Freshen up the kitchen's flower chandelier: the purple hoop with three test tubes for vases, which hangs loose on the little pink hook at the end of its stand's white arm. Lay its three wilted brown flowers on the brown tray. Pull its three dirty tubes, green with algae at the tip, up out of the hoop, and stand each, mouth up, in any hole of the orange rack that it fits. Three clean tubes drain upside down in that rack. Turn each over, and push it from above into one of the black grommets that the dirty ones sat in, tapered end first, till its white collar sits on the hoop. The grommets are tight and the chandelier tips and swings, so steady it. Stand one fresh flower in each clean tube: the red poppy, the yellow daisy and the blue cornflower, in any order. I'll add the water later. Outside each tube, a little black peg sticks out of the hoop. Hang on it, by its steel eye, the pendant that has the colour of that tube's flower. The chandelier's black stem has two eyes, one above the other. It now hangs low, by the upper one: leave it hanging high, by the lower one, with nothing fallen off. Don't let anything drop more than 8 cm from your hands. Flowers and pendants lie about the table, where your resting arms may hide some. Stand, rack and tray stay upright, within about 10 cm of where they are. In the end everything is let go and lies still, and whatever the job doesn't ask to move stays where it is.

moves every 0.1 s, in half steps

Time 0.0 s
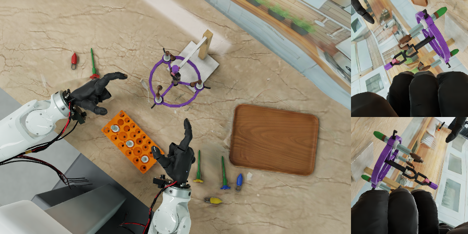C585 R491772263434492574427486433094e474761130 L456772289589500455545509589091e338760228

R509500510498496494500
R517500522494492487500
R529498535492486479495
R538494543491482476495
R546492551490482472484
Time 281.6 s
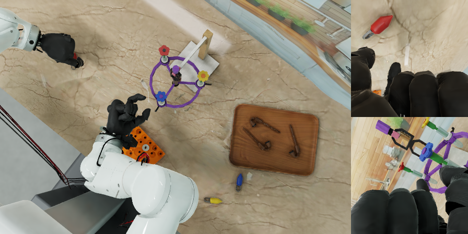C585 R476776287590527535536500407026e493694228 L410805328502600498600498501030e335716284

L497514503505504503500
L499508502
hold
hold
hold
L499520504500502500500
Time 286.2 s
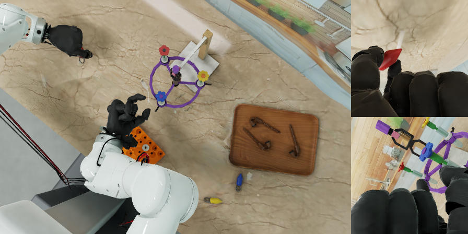C585 R476776287590527535536500407026e493694228 L420807333517597480598487517016e346725287

L553494510477478486490
L553496512477478486490
L555496509477480484490
L555498509477480486490
L555498509477478486490
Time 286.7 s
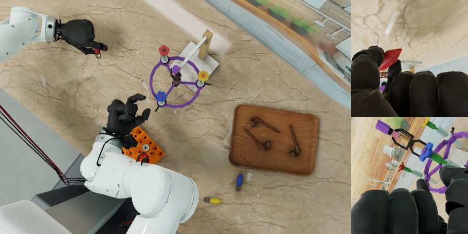C585 R476776287590527535536500407026e493694228 L433805336535587466589480540016e354732288

L555496509477478484490
L554498507477478484490
L556498507477478486490
L556498507477480486490
L555496509477480484490
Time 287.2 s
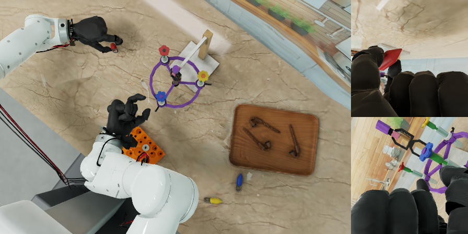C585 R476776287590527535536500407026e493694228 L447804339554573458576479561016e362739286

L556496507477480484490
L556496507477478484490
L556496507477478484490
L556496507475480484490
L556496507475480484490
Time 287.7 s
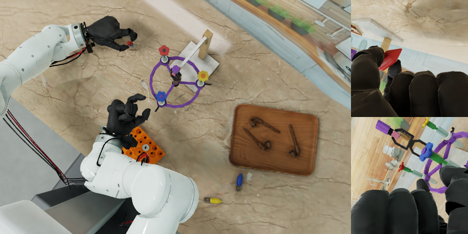C585 R476776287590527535536500407026e493694228 L461803342572554456559485579016e370745283

L558496506477478484490
L557496502477478484490
L558496500477480484490
L535496498487490491490
L531496493490490493490
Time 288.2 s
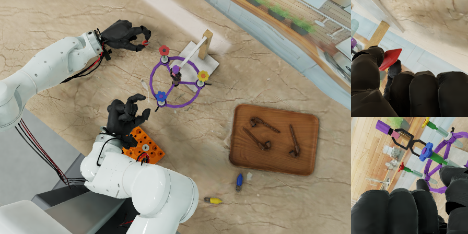C585 R476776287590527535536500407026e493694228 L473802343584538462544494590016e377749279

L530496497486486489490
L536496487485490490490
L523498493490494495490
L516496491494496495490
L514496490494494495490
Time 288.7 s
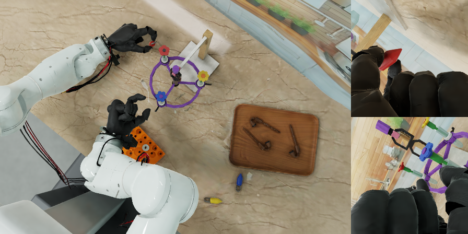C585 R476776287590527535536500407026e493694228 L479802341589530466536500593016e379751277

L515496485494496495490
L513496488496498495490
L512496490497496497490
L512496490495496497490
L510496491496498495490
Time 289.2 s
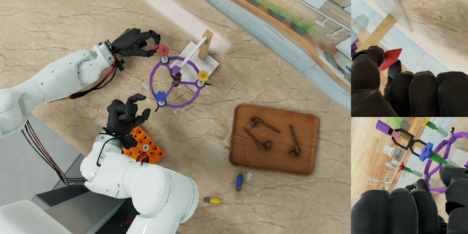C585 R476776287590527535536500407026e493694228 L482801338591526467533502594016e378753275

L505496496
L504498499
hold
L501496502
L501494502
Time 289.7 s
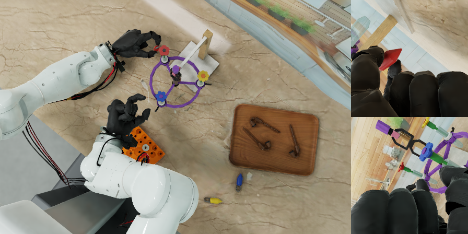C585 R476776287590527535536500407026e493694228 L482802338591525467533502594016e379753275

L501494502
L499496502
L499498502
L499498502
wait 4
L503498495499498502490
L507500488495498504490
L508500483
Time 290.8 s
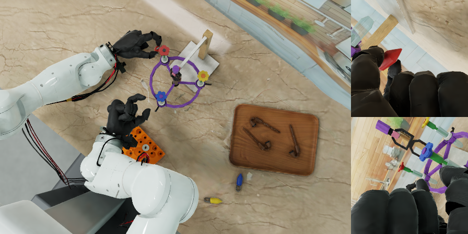C585 R476776287590527535536500407026e493694228 L483801336591526468532504595016e377753275

L506502484
L506502486
L506500486
L506500486
L506502486
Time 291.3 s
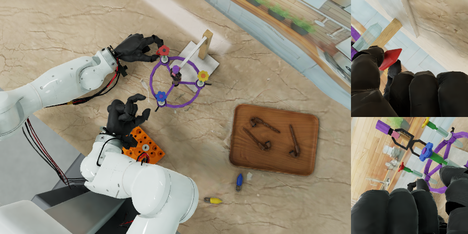C585 R476776287590527535536500407026e493694228 L484801334591525468532505595016e376754274

L504502491
L502502493
L501502496
hold
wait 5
L500508500
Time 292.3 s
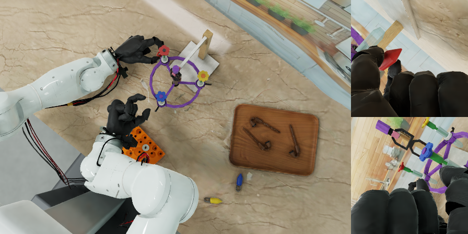C585 R476776287590527535536500407026e493694228 L485802332591526468532505595015e376754274

L500516500
L502510501500500500514
L504500501500500500512
L502498501502502499509
hold
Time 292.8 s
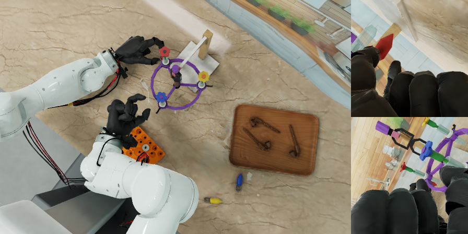C585 R476776287590527535536500407026e493694228 L484804333591526467533504594022e377754273

hold
hold
R512506484498502509500 L481492507
R523512466498506515500 L460486514
R536516450498508521500 L447488519
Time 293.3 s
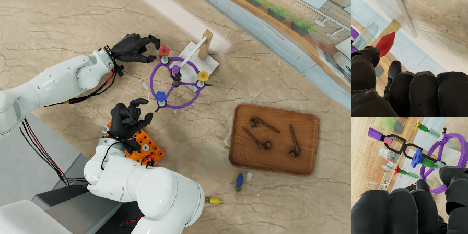C585 R479777282588535532534503406026e497694225 L480802334591526467533504594022e374753274

R540520443497510526500 L449490519
R535514455495508520500 L462492513
R533514455495506520500 L481496507
R539516447497508524500e549488461 L494498502
R537516450496508522500
